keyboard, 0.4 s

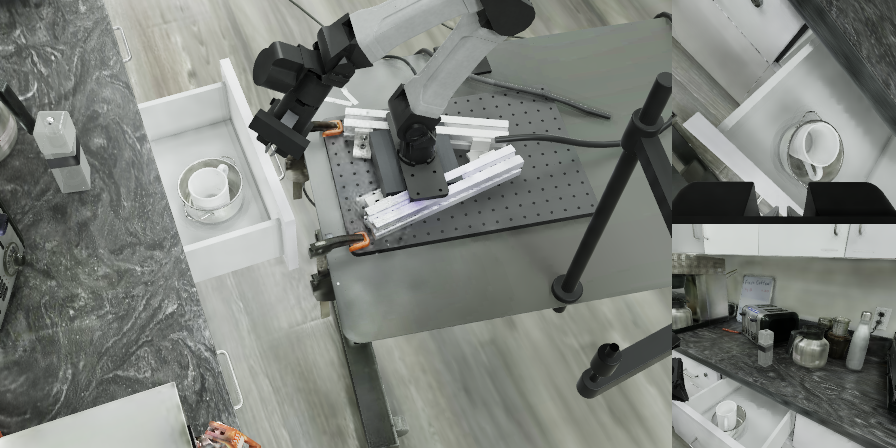R -109 1124 878, -50 83 -26, -83 -38 41, 7. Camera 1334, 0 84 54, 100 0 0

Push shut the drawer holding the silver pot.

> d37 f22 w8 i10 q13 j1 z2
